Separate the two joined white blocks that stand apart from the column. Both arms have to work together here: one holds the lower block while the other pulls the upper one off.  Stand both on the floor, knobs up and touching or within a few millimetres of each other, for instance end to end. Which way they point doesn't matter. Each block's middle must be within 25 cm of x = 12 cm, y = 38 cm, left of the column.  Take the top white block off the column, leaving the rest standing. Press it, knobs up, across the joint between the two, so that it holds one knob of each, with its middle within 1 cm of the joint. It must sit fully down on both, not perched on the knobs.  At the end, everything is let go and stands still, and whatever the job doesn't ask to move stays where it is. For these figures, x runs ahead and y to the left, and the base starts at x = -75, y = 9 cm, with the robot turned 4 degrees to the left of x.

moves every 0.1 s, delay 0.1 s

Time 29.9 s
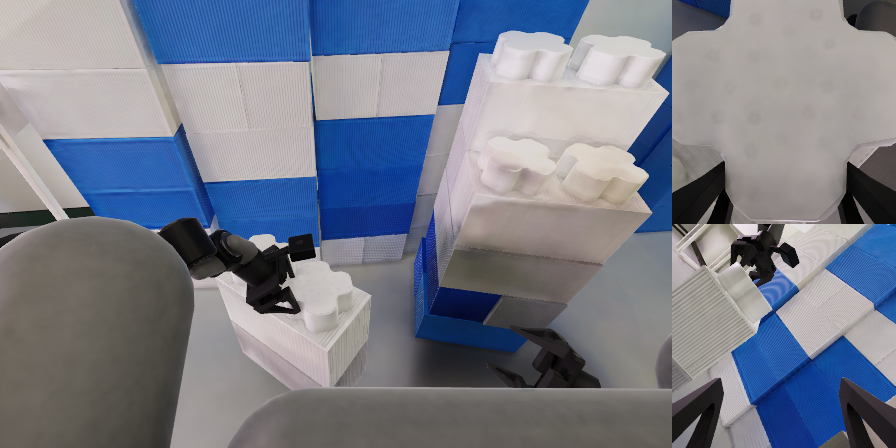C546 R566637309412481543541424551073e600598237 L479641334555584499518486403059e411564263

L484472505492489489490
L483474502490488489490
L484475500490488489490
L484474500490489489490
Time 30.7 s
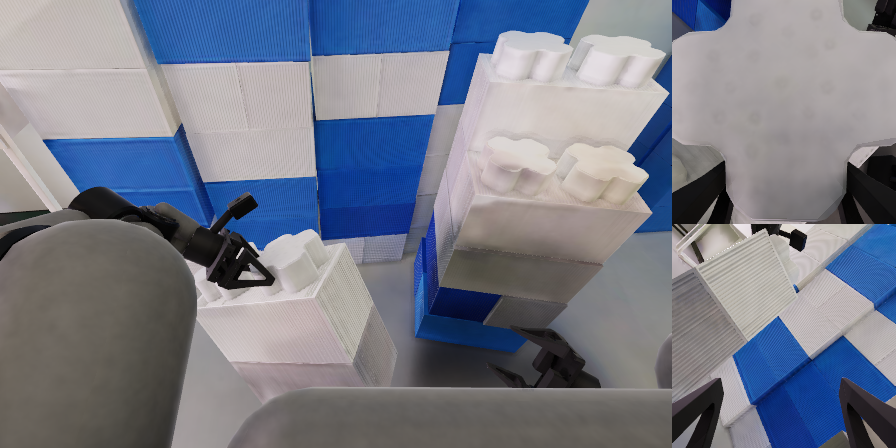C546 R566637309412481543541424551073e600598237 L468623335579561499538450422059e407549261

L484470504491488489490
R498500500 L485470503491488488490
R497499501 L485471502491488489490
R487497502 L485471503491489489490
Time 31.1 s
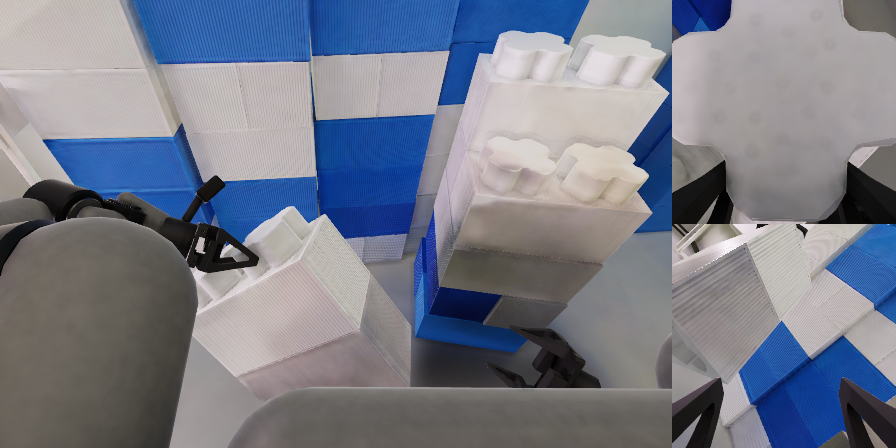C546 R566637309412481543541424550073e600598237 L463613335587548506541434437059e406540259

R477495503e497502489 L485470503490489489490
R469494502e494504485 L487472503491489489490
R466494503 L488475502492490491490
R467493504 L490478502494492492490
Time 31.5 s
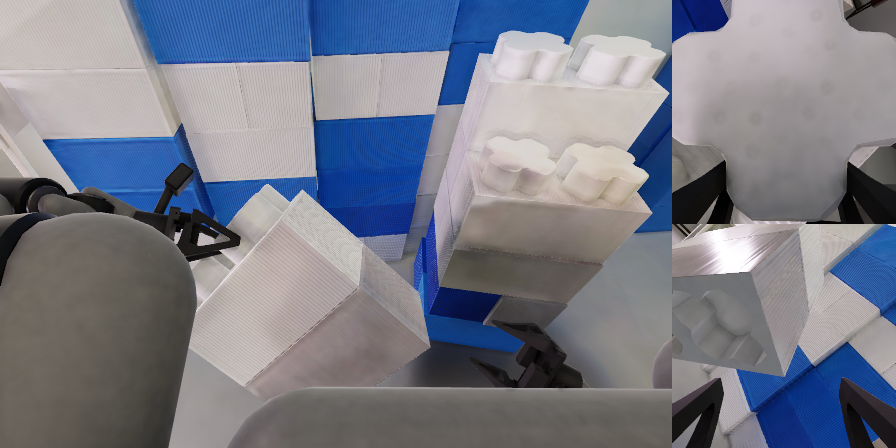C546 R556635311411482542540423550073e599598234 L458604336592537514539420454059e406534258

R468493503 L491478502495493492490
R467493504e489507488 L491477503494492492490
R466492503e487508488 L491478502494493493490
R477494503 L493483502497495495490
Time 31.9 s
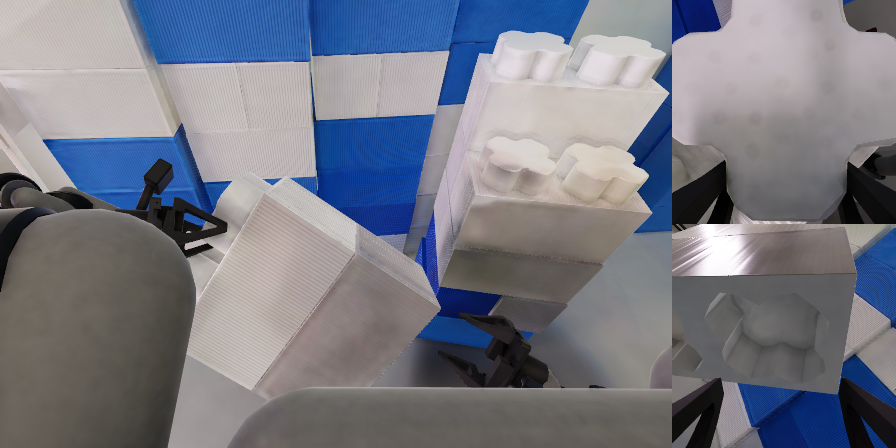C546 R543632312411482542539423551073e597599230 L455598336593529521535413466059e407530257

R482495503 L494485502498496495490
R483496503 L495485502497496495490
R482496502 L496485502497496495490
R486497502 L496486503499496496490
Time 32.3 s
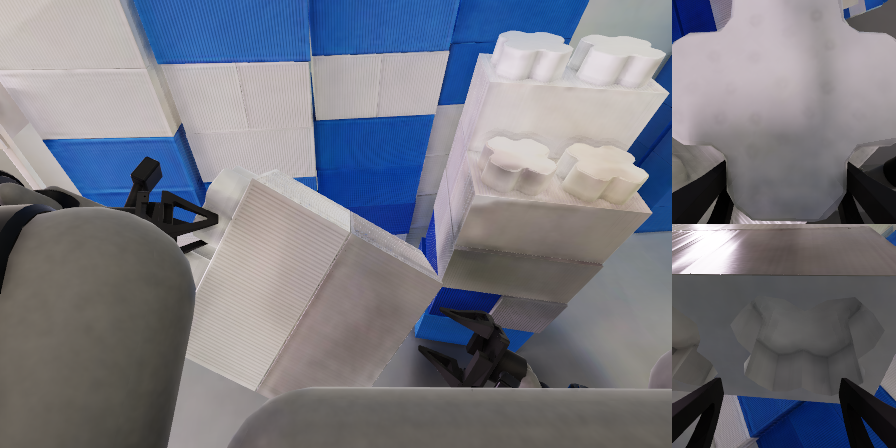C546 R535630313411481542540424550073e594601228 L453595336594526524532409472059e407528256

R488498502 L496487502499497496490
R490499501 L497488502499498497490
R491499501 L497488502500498497490
R492499501 L498488503500497497490
